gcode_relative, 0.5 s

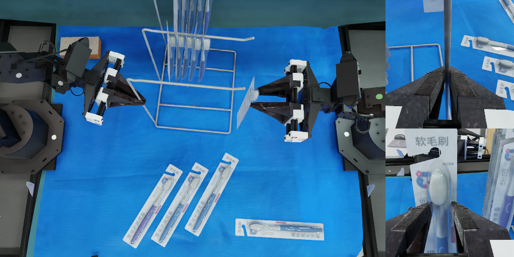R 24 -99 247, 8 100 -5, 100 -8 0, 18. L 44 135 179, -26 -93 -26, -97 26 2, 2. Camera -162 28 768, 24 -1 -97, 0 -100 1

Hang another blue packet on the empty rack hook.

T1 G91 G1 X0.0 Y0.3 Z0.5 A0.0 B0.0 C0.0 S4.8
T2 G91 G1 X-0.2 Y0.1 Z0.3 A0.0 B0.0 C0.0 S0.0
